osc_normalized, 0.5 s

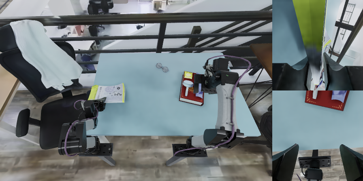R 271 -341 276, 47 -3 -88, -6 -100 0, 82. L 327 274 76, 91 -5 -42, 42 1 91, 20. Camera -181 30 974, 55 1 -84, 1 -100 -1

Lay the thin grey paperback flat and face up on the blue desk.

[0.000, 0.000, 0.000, 0.000, 0.000, 0.000, -0.90, 0.137, -0.241, -0.149, 0.007, -0.004, -0.051, 1.00]
